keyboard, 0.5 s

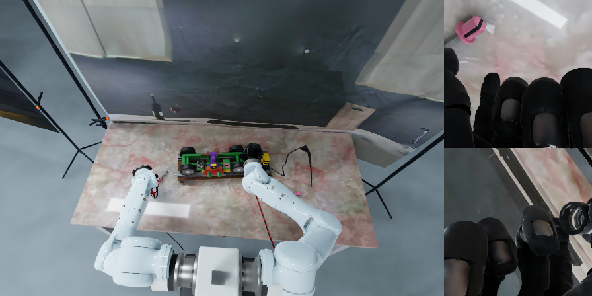R 152 1076 650, 18 92 34, 2 35 -94, 21, tips -28 -123 202, -4 -156 187, -6 -127 125, 12 -123 117, 18 -112 91. L -376 1186 582, 39 89 24, -81 21 54, 34, tips -13 125 212, 6 157 201, 4 121 123, 13 120 110, 29 119 94. Camera 1274, 0 84 54, 100 0 0

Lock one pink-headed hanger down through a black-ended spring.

R> a83 f10 s15 k5 q19 l23 x21 L> x2
